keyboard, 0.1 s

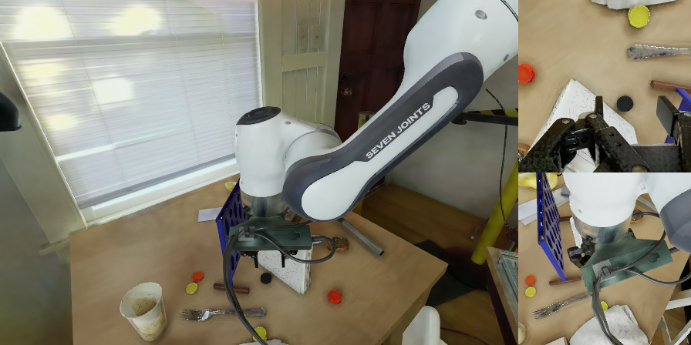R -5 445 406, 1 100 6, -100 1 4, 55. Camera 601, -3 47 88, 100 7 0

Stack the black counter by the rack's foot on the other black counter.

esc
